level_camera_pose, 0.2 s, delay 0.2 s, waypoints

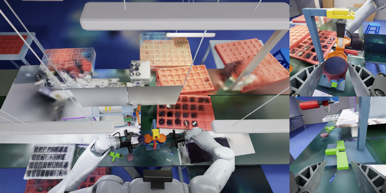R 169 1228 303, -93 34 -11, -7 12 99, 45. L -17 1018 263, 84 46 28, 30 1 -95, 45. Camera 1284, 1 87 49, 100 -1 0
R542807326407534489493512599045 L496754316584546528530501405045

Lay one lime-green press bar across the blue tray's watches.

R543808328408538491490500600044 L496755316584547527530501405000
